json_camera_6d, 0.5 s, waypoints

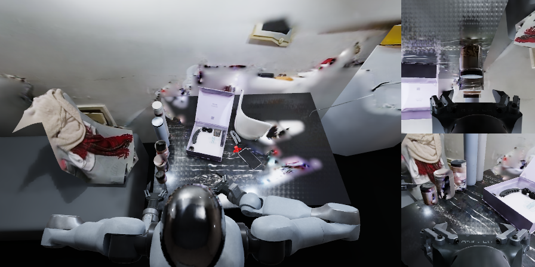R 45 250 1239, -60 -25 76, 71 -61 36, 100. L -235 267 1241, 1 -63 77, -100 0 1, 78. Camera 1309, -2 -52 -85
{"right": {"position": [0.045, 0.250, 1.239], "rotation": [-0.373, -0.752, -0.543, 0.706, -0.610, 0.360], "gripper": 0.100}, "left": {"position": [-0.235, 0.267, 1.241], "rotation": [0.009, 0.775, 0.632, -1.000, 0.001, 0.013], "gripper": 0.078}}

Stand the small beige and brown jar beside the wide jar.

{"right": {"position": [0.045, 0.250, 1.239], "rotation": [-0.374, -0.752, -0.543, 0.706, -0.610, 0.360], "gripper": 0.101}, "left": {"position": [-0.234, 0.270, 1.226], "rotation": [0.014, 0.778, 0.628, -1.000, 0.004, 0.017], "gripper": 0.078}}
